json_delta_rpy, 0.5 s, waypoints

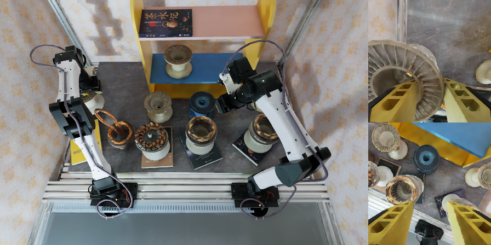R 272 -174 282, 35 16 -92, 43 -90 0, 56. L 423 426 164, 16 2 -99, 19 -98 1, 37. Camera -177 -13 949, 48 1 -87, 0 -100 -1

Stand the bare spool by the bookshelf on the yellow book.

{"right": {"position": {"x": -0.3, "y": -0.2, "z": 0.2}, "rotation": {"roll": 0.0, "pitch": 0.0, "yaw": -0.1}}, "left": {"position": {"x": -122.0, "y": 18.2, "z": 3.6}, "rotation": {"roll": 0.5, "pitch": -1.5, "yaw": 14.4}, "grip": 0.00}}
